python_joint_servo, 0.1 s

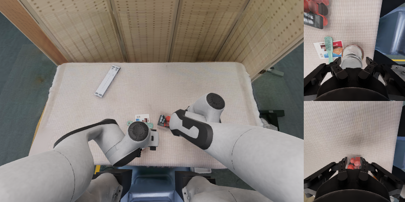R joints 4 -10 9 -166 26 158 47, 345 -171 104, 3 16 -99, -97 23 1, 45. L joints -39 -15 1 -173 11 154 -3, 226 76 88, 0 10 -100, -100 1 0, 85. Camera 132 -14 878, 40 3 -92, 3 -100 -2
right.servo_j([0.077, -0.181, 0.157, -2.899, 0.462, 2.750, 0.824])
right.gripper.move(0.045)
left.servo_j([-0.683, -0.264, 0.012, -3.027, 0.195, 2.693, -0.057])
left.gripper.move(0.085)

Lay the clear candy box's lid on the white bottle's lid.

left.servo_j([-0.685, -0.274, 0.018, -3.026, 0.188, 2.687, -0.041])
